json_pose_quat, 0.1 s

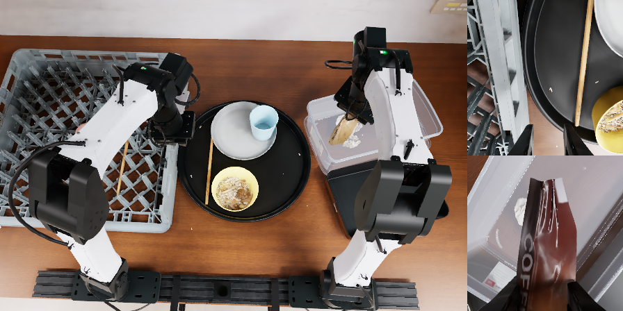R 395 -303 179, 20 -18 -96, -63 -77 2, 30. L 326 118 143, 1 -8 -100, -3 -100 8, 23. Camera -47 -32 912, 40 2 -92, 3 -100 -1
{"right": {"position": [0.395, -0.303, 0.179], "rotation": [0.054, 0.933, -0.332, 0.125], "gripper": 0.030}, "left": {"position": [0.326, 0.118, 0.143], "rotation": [0.039, 0.999, -0.014, 0.005], "gripper": 0.023}}

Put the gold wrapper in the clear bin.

{"right": {"position": [0.419, -0.340, 0.186], "rotation": [0.053, 0.929, -0.336, 0.147], "gripper": 0.024}, "left": {"position": [0.328, 0.083, 0.139], "rotation": [0.042, 0.999, -0.009, -0.003]}}
